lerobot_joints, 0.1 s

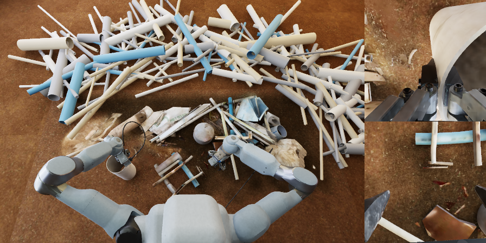R joints 10 30 -64 108 3 -8 -71, 334 -190 291, -16 21 -97, 81 59 0, 100. L joints 118 37 -41 -102 4 -16 37, 376 385 275, -1 1 -100, -60 80 1, 5. Camera 77 30 1567, 41 -1 -91, -1 -100 1
{"right_j1.pos": 9.5, "right_j2.pos": 29.5, "right_j3.pos": -64.0, "right_j4.pos": 108.1, "right_j5.pos": 2.6, "right_j6.pos": -8.2, "right_j7.pos": -71.3, "right_grip.pos": 99, "left_j1.pos": 117.7, "left_j2.pos": 36.9, "left_j3.pos": -41.1, "left_j4.pos": -101.6, "left_j5.pos": 4.1, "left_j6.pos": -16.3, "left_j7.pos": 37.0, "left_grip.pos": 5}

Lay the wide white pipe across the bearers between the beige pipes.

{"right_j1.pos": 9.5, "right_j2.pos": 29.5, "right_j3.pos": -64.0, "right_j4.pos": 108.1, "right_j5.pos": 2.6, "right_j6.pos": -8.2, "right_j7.pos": -71.3, "right_grip.pos": 100, "left_j1.pos": 112.7, "left_j2.pos": 36.1, "left_j3.pos": -39.9, "left_j4.pos": -103.4, "left_j5.pos": 3.0, "left_j6.pos": -17.6, "left_j7.pos": 39.6, "left_grip.pos": 0}
